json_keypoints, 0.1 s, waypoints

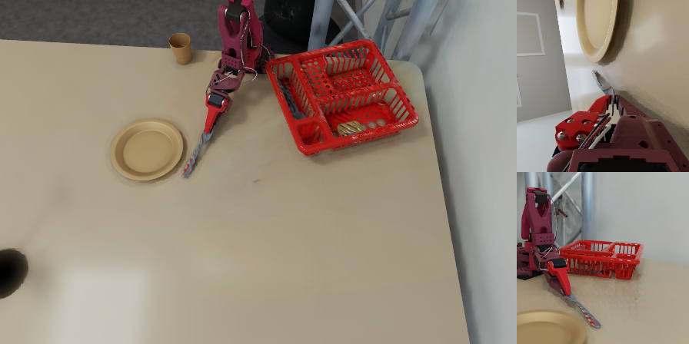R 223 -107 35, 81 -39 -43, -40 17 -90, 2. Camera 694 11 740, -45 0 -89, 0 100 0
{"arm": {"points": [125.4, -60.8, 87.1, 227.6, -108.9, 45.1, 218.6, -105.2, 24.9]}}

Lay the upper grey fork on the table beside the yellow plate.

{"arm": {"points": [126.5, -61.1, 80.3, 228.9, -109.3, 39.3, 221.2, -106.1, 21.1]}}
